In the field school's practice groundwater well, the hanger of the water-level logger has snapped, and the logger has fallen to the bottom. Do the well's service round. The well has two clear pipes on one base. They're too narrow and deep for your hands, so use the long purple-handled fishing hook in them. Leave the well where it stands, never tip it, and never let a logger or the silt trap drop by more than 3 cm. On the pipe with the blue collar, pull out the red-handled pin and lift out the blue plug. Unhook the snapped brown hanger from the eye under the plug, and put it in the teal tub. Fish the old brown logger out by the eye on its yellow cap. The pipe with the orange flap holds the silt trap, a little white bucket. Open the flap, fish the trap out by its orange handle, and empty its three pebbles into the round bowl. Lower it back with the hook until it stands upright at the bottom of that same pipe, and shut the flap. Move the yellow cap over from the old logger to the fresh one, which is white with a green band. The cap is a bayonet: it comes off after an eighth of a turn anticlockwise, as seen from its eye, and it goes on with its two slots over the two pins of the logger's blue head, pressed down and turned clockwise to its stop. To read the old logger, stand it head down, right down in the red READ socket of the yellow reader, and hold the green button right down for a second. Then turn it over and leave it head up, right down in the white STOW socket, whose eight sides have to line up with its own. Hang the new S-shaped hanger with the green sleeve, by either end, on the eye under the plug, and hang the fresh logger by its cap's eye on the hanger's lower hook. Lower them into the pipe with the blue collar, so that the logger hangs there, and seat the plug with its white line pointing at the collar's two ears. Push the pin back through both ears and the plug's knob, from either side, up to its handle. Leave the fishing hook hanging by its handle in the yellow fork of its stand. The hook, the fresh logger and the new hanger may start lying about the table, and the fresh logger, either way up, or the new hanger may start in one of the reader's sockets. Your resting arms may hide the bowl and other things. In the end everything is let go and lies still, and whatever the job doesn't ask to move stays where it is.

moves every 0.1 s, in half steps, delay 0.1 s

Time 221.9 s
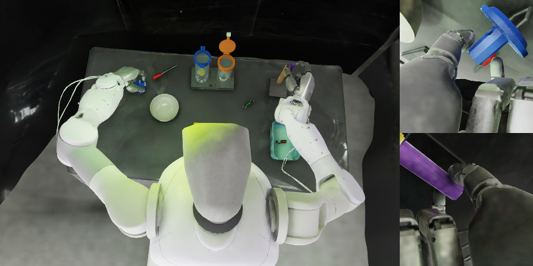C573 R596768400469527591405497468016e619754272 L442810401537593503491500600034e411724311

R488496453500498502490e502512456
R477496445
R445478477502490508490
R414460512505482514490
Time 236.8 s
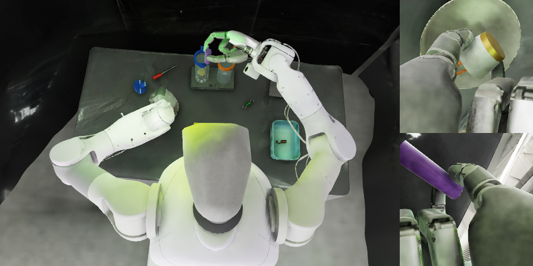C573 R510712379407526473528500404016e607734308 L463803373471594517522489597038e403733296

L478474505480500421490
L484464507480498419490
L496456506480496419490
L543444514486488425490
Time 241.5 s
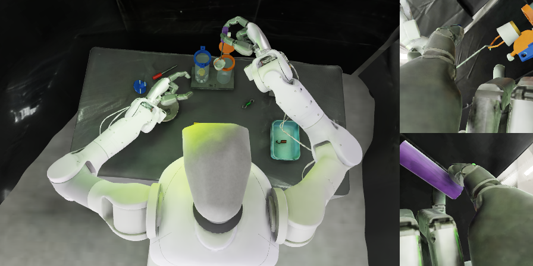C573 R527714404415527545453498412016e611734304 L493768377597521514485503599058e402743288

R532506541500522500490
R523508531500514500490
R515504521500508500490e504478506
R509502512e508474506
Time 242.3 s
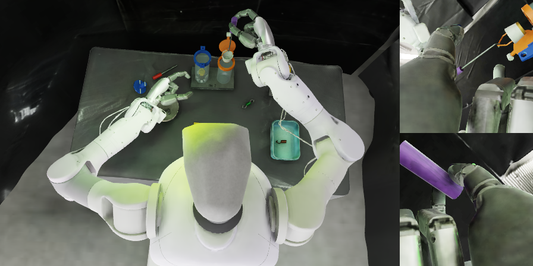C573 R532716412421527555443498418016e611730306 L493768377597521514485503599058e402742288

hold
hold
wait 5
R502508498500502500490
R502518498
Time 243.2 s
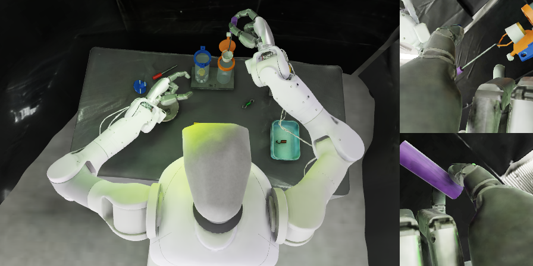C573 R532716412421527555442498418016e611731306 L493768377597521514485503599058e402742288

R502534498
R502546500
R500556500e506500494
R500562500e506498496
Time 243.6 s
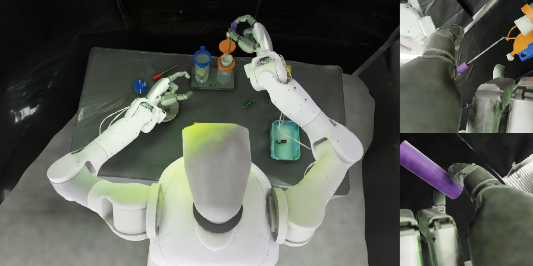C573 R532724412421527555442498418016e611733305 L493768377597521514485503599058e402742288

R502572500
R500586500
R500588500
R500586500
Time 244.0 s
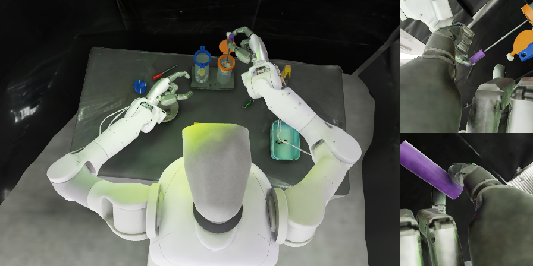C573 R533740412421527556442498419016e611736303 L493768377597521514485503599058e402742288

R500572498
R500556498
R500542500
R498534500
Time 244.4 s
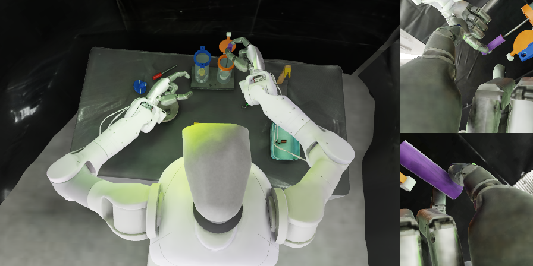C573 R533754412421527556442498419016e609742302 L493768377597521514485503599058e402742288

R498536500
R500540500
R500532494
R499522488
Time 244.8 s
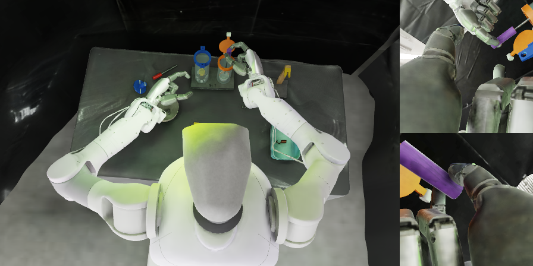C573 R533762412421527556442498419016e607745301 L493768377597521514485503599058e402742288

R501512484
R503504480
R502490490 L508498510498500502500
R502480498 L515494519498498506500
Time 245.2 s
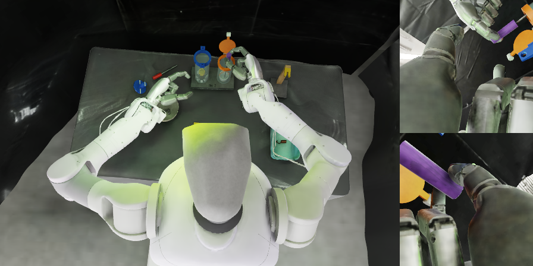C573 R533763408421527556442498419016e608745300 L494768378597522514485504599058e403743290

R500466500 L534486542497498514500
R500458500 L549480562495498518500
R500448502 L564472577493496522500
R500442502 L570470587491496528500
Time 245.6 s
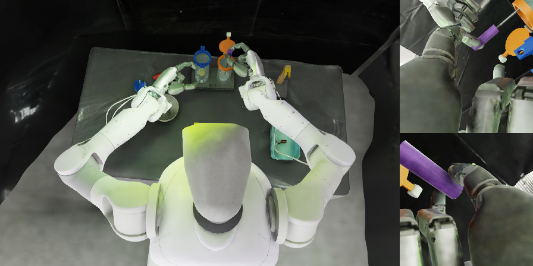C573 R533754408421527556442498419016e610741301 L503765390592536515482506598058e411743300

R500424504 L574466589493496528500
R500410508e515450515 L576466590493496526500
R502406508e515444517 L572468585493498524500
R504410506 L568470577493498524500e590448574
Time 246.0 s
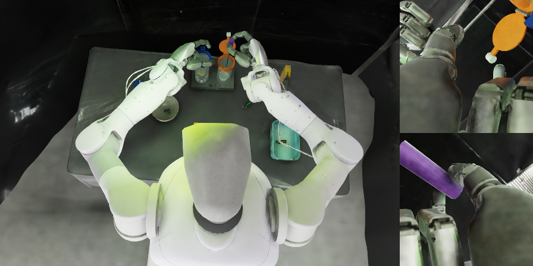C573 R533739409421527556442498419016e613734302 L516759408584553515477508597058e425740315

R524436499499500484490 L555476559495498520500e577448556
R542462492499498472490 L544478546497498516500
R536478492499500478490 L527488531496498510500
R520486495499504486490e516466493 L521490517
